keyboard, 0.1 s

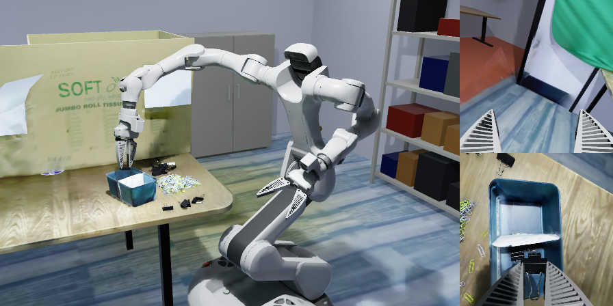R -445 678 1716, -10 96 -24, -71 -24 -67, 29. L 144 660 1297, -73 38 -57, -68 -30 67, 119. Base. Camera 816, 0 34 94, 100 0 0

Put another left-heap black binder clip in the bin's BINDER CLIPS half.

R> a5 f22 s3 x16
